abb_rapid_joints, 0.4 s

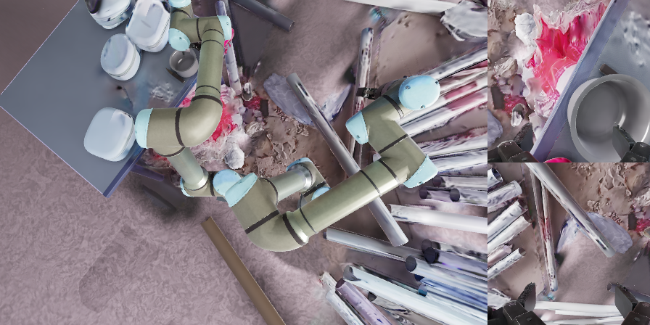R joints 44 -127 109 -95 -71 -40, 371 -282 888, 48 -3 -88, 4 100 -2, 88. L joints 101 -75 82 -100 -82 7, 564 494 728, 0 15 -99, -9 98 15, 88. Camera -109 6 1667, 20 15 -97, 20 -97 -11
T_ROB_R: MoveAbsJ [43.7,-126.8,109.5,-95.2,-71.4,-40.1], vmax, fine, tool0;
T_ROB_R: g_MoveTo 87.6;
T_ROB_L: MoveAbsJ [101.0,-74.9,82.4,-99.8,-82.0,7.0], vmax, fine, tool0;
T_ROB_L: g_MoveTo 87.6;

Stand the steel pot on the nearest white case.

T_ROB_L: MoveAbsJ [101.2,-74.2,83.1,-101.2,-81.7,6.6], vmax, fine, tool0;
T_ROB_L: g_MoveTo 74.6;
